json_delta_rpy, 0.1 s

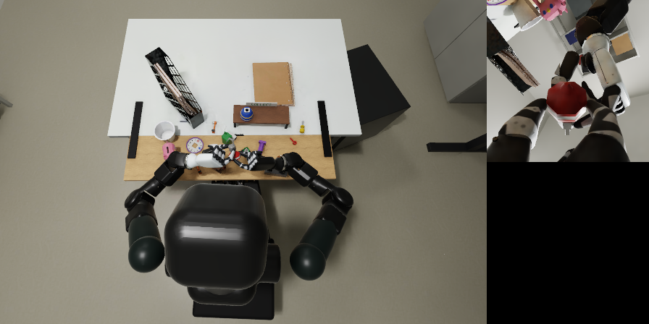R 362 -5 219, 31 95 6, -83 24 50, 42, tips 9 41 211, 15 96 203, -3 55 138, -25 64 135, -47 75 135. L 385 14 250, 55 -83 -8, -68 -50 54, 25, tips 8 53 191, 17 131 185, 25 88 133, 47 96 126, 69 107 120. Camera 31 -35 1120, 32 0 -95, 4 -100 1

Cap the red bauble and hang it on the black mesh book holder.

{"right": {"grip": 0.00}, "left": {"position": {"x": -0.4, "y": -0.1, "z": -0.1}, "grip": 0.00}}
